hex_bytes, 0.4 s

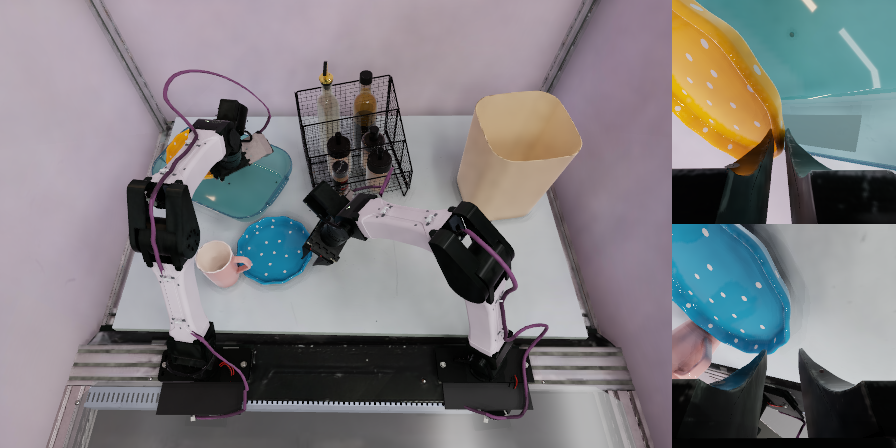R -93 878 440, -40 89 20, 79 45 -42, 27. L -338 822 658, -26 88 40, 47 48 -74, 8. Camera 943, -3 86 52, 100 4 0

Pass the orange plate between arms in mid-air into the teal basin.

8087F680D80680B80AB377F88B394A7FB7F9806FFF
